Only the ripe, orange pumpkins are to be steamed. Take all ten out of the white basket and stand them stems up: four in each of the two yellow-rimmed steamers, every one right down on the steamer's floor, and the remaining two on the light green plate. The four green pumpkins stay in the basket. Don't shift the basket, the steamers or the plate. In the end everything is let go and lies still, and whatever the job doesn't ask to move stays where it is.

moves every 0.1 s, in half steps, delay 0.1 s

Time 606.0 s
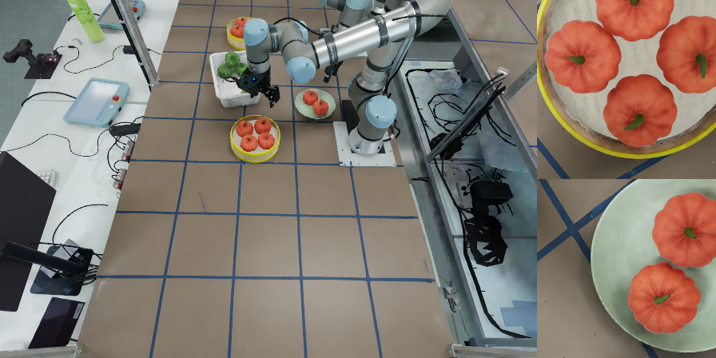C561 R572711494485596476551529581089 L500706453506600505417502555089

hold
hold
hold
hold
hold
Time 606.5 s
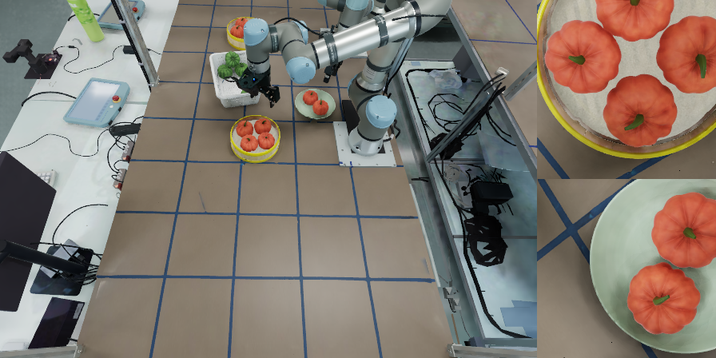C561 R572712494485596476551528581089 L500706453506600505417502555089

hold
hold
hold
hold
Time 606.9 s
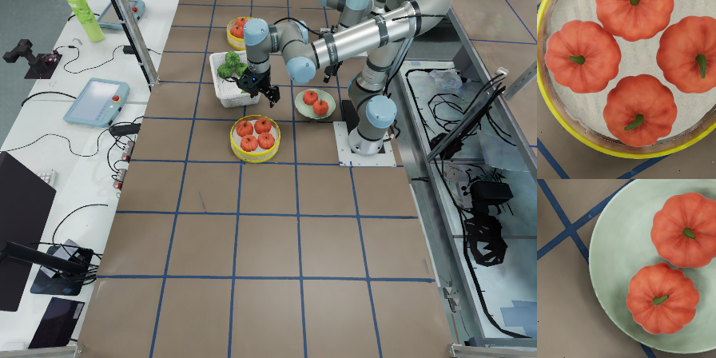C561 R572712494485596476551528581089 L500706453506600505417502555089

hold
hold
hold
hold
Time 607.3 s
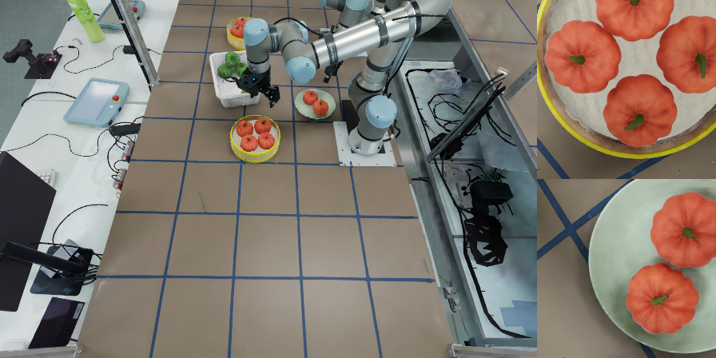C561 R572712494485596476551528581089 L500706453506600505417502555089

done
